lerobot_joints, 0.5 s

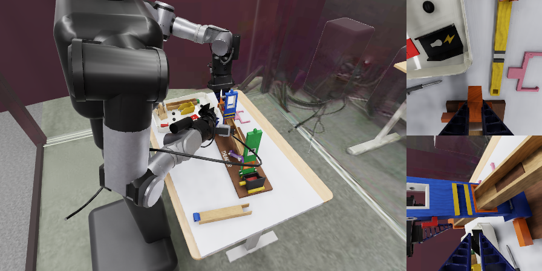R joints 6 -10 43 -96 31 11 18, 329 71 124, 78 51 -37, -19 -38 -91, 12. L joints -53 46 -53 -76 68 77 -31, 405 198 115, -1 -5 -100, 99 -12 -1, 16. Camera -19 -605 821, 26 64 -72, 92 -38 0
{"right_j1.pos": 5.6, "right_j2.pos": -10.5, "right_j3.pos": 43.4, "right_j4.pos": -95.5, "right_j5.pos": 30.6, "right_j6.pos": 10.6, "right_j7.pos": 18.3, "right_grip.pos": 12, "left_j1.pos": -53.2, "left_j2.pos": 45.7, "left_j3.pos": -52.5, "left_j4.pos": -76.4, "left_j5.pos": 68.2, "left_j6.pos": 76.7, "left_j7.pos": -30.5, "left_grip.pos": 15}

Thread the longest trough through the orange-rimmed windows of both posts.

{"right_j1.pos": 5.6, "right_j2.pos": -10.5, "right_j3.pos": 43.4, "right_j4.pos": -95.5, "right_j5.pos": 30.6, "right_j6.pos": 10.6, "right_j7.pos": 18.3, "right_grip.pos": 11, "left_j1.pos": -53.7, "left_j2.pos": 44.2, "left_j3.pos": -53.1, "left_j4.pos": -76.8, "left_j5.pos": 67.3, "left_j6.pos": 77.0, "left_j7.pos": -32.2, "left_grip.pos": 0}
